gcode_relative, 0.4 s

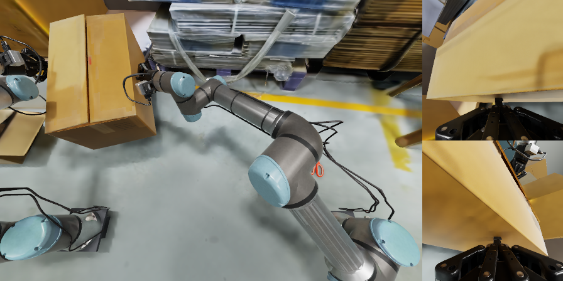R 609 320 343, 52 76 -38, 45 14 88, 0. L 648 693 366, 68 -26 -68, -73 -19 -66, 0. Camera 74 -8 854, 41 1 -91, 1 -100 -1

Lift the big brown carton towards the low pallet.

T1 G91 G1 X21.1 Y2.2 Z-0.3 A0.3 B0.0 C-0.3 S0.4
T2 G91 G1 X24.1 Y0.8 Z0.2 A0.2 B0.0 C-0.4 S0.0
